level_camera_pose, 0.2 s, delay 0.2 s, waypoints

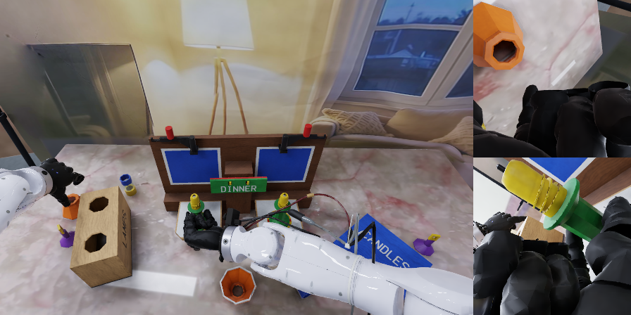R -112 622 401, -17 40 90, 98 4 17, 24, tips -13 -129 180, -12 -168 181, -18 -134 104, -4 -136 98, 14 -135 95. L -521 624 486, 0 100 0, -9 0 100, 59, tips -11 114 200, -5 191 190, 1 131 108, 14 131 99, 30 132 94. Camera 723, 0 70 71, 100 0 0
R472655350483540590598504517024t500500500i500500500m500500500r500500500l500500500 L370656371500600500491500600059t500500500i500500500m500500500r500500500l500500500

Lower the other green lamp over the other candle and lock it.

R472656350496540592600504503000t499499500i499499501 L370656372502600500491500600060
